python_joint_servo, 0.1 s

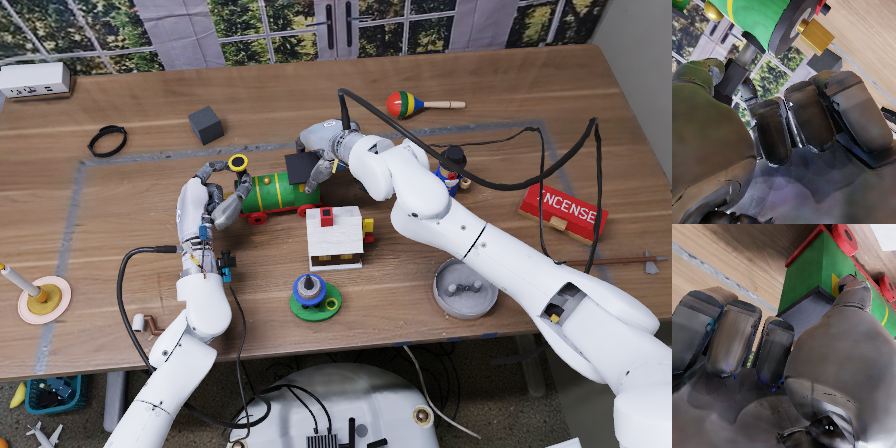R joints -26 -30 -47 -101 -47 -25 38, 608 -36 95, 1 17 -98, -100 2 0, 56, tips -52 -137 228, -49 -208 229, -17 -148 123, 4 -150 118, 19 -160 112. L joints 56 22 27 -89 9 -3 35, 613 87 129, 61 -73 -31, 76 65 -3, 16, tips -65 147 221, -65 173 222, -34 144 125, -13 145 122, 3 153 113. Camera 44 12 879, 50 -9 -86, -17 -98 0
right.servo_j([-0.458, -0.532, -0.822, -1.768, -0.823, -0.442, 0.657])
right.gripper.move(0.056)
right.move_thumb(-0.052, -0.137, 0.228)
right.move_index(-0.049, -0.208, 0.229)
right.move_middle(-0.017, -0.148, 0.123)
right.move_ring(0.004, -0.150, 0.118)
right.move_little(0.019, -0.160, 0.112)
left.servo_j([0.980, 0.390, 0.475, -1.561, 0.157, -0.052, 0.608])
left.gripper.move(0.016)
left.move_thumb(-0.065, 0.147, 0.221)
left.move_index(-0.065, 0.173, 0.222)
left.move_middle(-0.034, 0.144, 0.125)
left.move_ring(-0.013, 0.145, 0.122)
left.move_little(0.003, 0.153, 0.113)

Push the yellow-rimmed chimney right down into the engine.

right.servo_j([-0.456, -0.532, -0.823, -1.770, -0.821, -0.437, 0.660])
right.gripper.move(0.013)
left.servo_j([0.973, 0.385, 0.482, -1.526, 0.157, -0.054, 0.607])
left.gripper.move(0.000)
left.move_index(-0.065, 0.172, 0.222)
